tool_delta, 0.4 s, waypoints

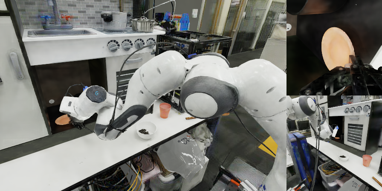R -342 513 637, -55 71 43, 57 70 -43, 3. Camera 626, 2 48 88, 100 -4 0

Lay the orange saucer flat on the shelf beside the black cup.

R499499510499500500497
